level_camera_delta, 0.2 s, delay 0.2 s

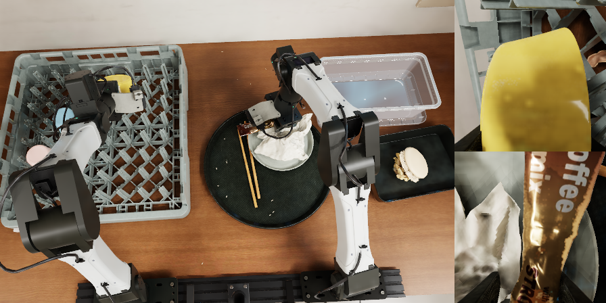R 127 849 419, -15 98 -10, -41 3 91, 40. L -322 770 483, -5 62 78, 3 78 -62, 46. Camera 881, -1 93 37, 100 1 0

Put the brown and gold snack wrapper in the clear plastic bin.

R498504501501497501501 L502504498498500499521
